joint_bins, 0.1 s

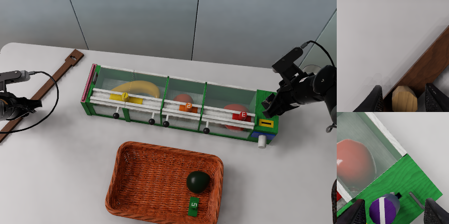R joints 1 111 -83 18 50 -57, 448 -257 147, 28 29 -92, 73 -69 0, 50. L joints 22 113 -54 13 10 -11, 383 450 28, 36 11 -93, 30 -95 1, 32. Camera 20 -35 939, 41 5 -91, 12 -99 0

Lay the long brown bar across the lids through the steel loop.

128 129 129 129 126 127 127 128 128 128 128 128 128 81
